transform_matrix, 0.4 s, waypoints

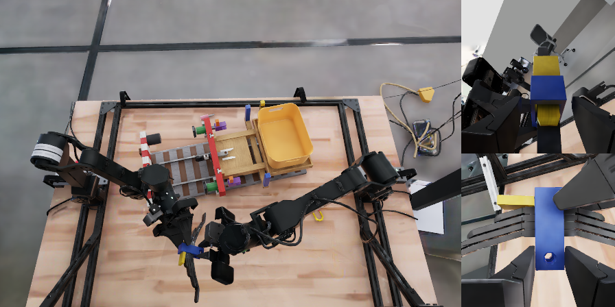R -201 75 179, -14 80 -58, 96 -4 -28, 22. L -183 120 184, -91 -41 0, -23 51 -83, 39. Camera -315 -10 1017, 43 1 -90, -1 -100 -1
right matrix: 0.249 0.958 -0.143 -0.201 0.598 -0.036 0.801 0.075 0.762 -0.284 -0.582 0.179; gripper: 0.022
left matrix: -0.343 -0.231 -0.911 -0.183 0.752 0.514 -0.413 0.120 0.563 -0.826 -0.003 0.184; gripper: 0.039

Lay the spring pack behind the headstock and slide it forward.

right matrix: 0.250 0.958 -0.142 -0.201 0.597 -0.036 0.802 0.075 0.763 -0.285 -0.581 0.179; gripper: 0.000
left matrix: -0.339 -0.227 -0.913 -0.155 0.754 0.515 -0.408 0.133 0.563 -0.827 -0.004 0.185; gripper: 0.040
